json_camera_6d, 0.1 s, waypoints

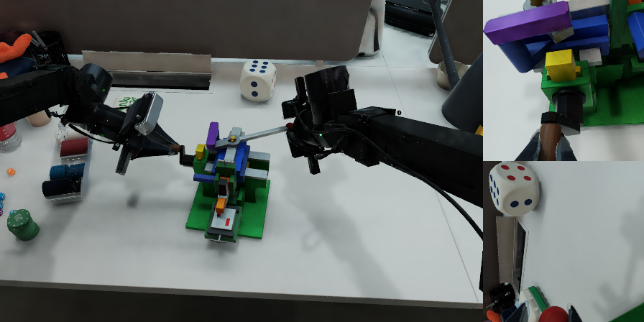R 91 -68 713, -26 -13 96, 20 96 18, 29. L -134 -25 715, 86 35 36, -15 86 -48, 14. Camera 616, 0 -68 -73
{"right": {"position": [0.091, -0.068, 0.713], "rotation": [0.944, -0.241, 0.225, 0.202, 0.962, 0.183], "gripper": 0.029}, "left": {"position": [-0.134, -0.025, 0.715], "rotation": [0.478, -0.365, -0.799, -0.152, 0.861, -0.485], "gripper": 0.014}}

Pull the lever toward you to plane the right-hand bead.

{"right": {"position": [0.091, -0.069, 0.713], "rotation": [0.945, -0.241, 0.219, 0.202, 0.962, 0.185], "gripper": 0.030}, "left": {"position": [-0.138, -0.018, 0.702], "rotation": [0.495, -0.339, -0.800, -0.150, 0.874, -0.463], "gripper": 0.000}}
